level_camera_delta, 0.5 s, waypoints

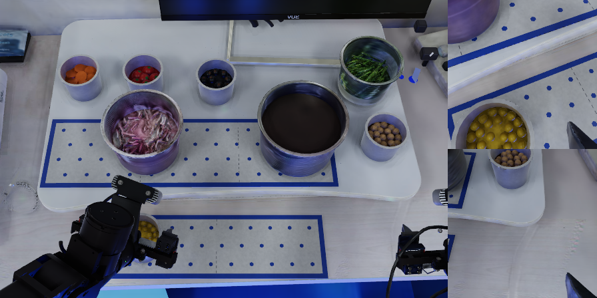R 321 724 283, -5 65 76, 100 0 7, 87. L -127 803 318, 27 71 65, 94 -4 -34, 87. Camera 857, 1 86 50, 100 -1 0

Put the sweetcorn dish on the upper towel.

R498501500499499501501 L470519472501507504501
